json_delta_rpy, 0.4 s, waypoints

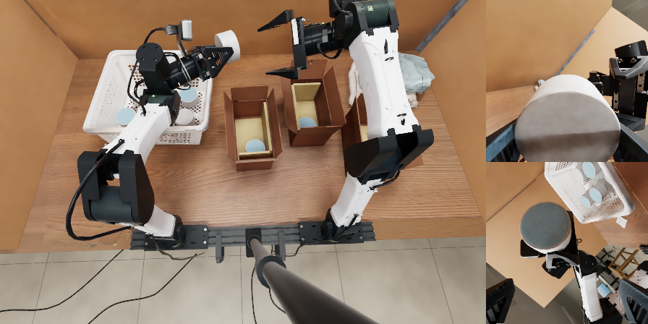R 397 -35 374, 9 93 -35, -67 -20 -72, 90. L 436 67 342, 46 -89 7, -72 -33 62, 72. Camera -27 33 790, 34 -1 -94, -3 -100 0

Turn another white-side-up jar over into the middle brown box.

{"right": {"position": {"x": 0.7, "y": 8.5, "z": -6.1}, "rotation": {"roll": 3.9, "pitch": 3.3, "yaw": 3.1}, "grip": 1.00}, "left": {"position": {"x": -18.9, "y": -7.8, "z": -6.4}, "rotation": {"roll": -3.4, "pitch": 4.7, "yaw": -5.1}, "grip": 0.33}}
